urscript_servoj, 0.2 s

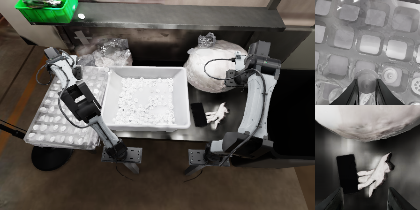R joints -14 78 98 -85 -6 -12, 276 -280 306, 44 0 -90, -1 -100 -1, 46. L joints 40 112 101 -54 14 29, 388 502 167, 47 8 -88, 15 -99 -1, 20. Camera -178 38 901, 48 1 -88, 4 -100 0
servoj([-0.2378, 1.3637, 1.7162, -1.4777, -0.1104, -0.2108]) # right
rq_move(136) # right
servoj([0.6992, 1.9531, 1.7685, -0.9458, 0.2384, 0.4979]) # left
rq_move(203) # left

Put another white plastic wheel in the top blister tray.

rq_move(135) # right
servoj([0.7645, 2.0862, 1.9261, -0.9977, 0.2972, 0.5671]) # left
rq_move(215) # left
